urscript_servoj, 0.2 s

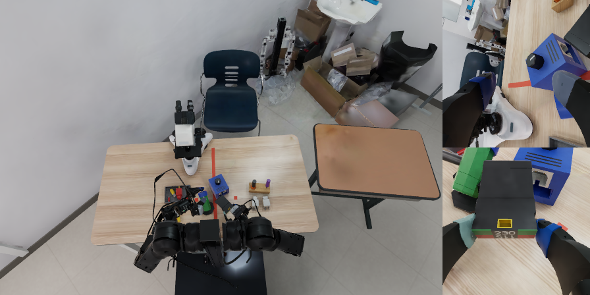R joints -3 45 -62 90 29 -16 27, 208 -67 83, 71 57 -42, 65 -76 6, 54. L joints 13 -33 15 105 46 -17 -29, 259 52 187, 57 -77 -29, -55 -10 -83, 56. Camera -182 -38 1380, 51 0 -86, -4 -100 -2
servoj([-0.0518, 0.7830, -1.0816, 1.5766, 0.5076, -0.2865, 0.4700]) # right
rq_move(117) # right
servoj([0.2256, -0.5837, 0.2542, 1.8265, 0.8002, -0.2906, -0.5148]) # left
rq_move(112) # left

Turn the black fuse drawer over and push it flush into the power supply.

servoj([-0.0978, 0.6484, -1.0510, 1.4213, 0.5753, -0.3546, 0.5391]) # right
rq_move(222) # right
servoj([0.1464, -0.5161, 0.2545, 1.8256, 0.7207, -0.4867, -0.3870]) # left
rq_move(113) # left
